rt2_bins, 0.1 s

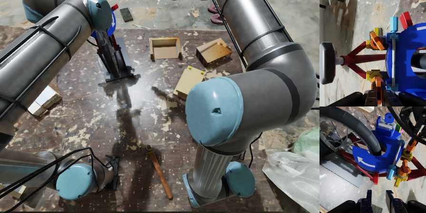R 725 137 439, 35 59 -73, 48 56 68, 28. L 725 347 438, 71 21 -67, -64 -20 -74, 9. Camera 82 12 780, 36 -3 -93, -1 -100 2

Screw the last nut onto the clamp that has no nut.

0 128 128 128 128 128 128 174 129 128 127 128 128 128 255
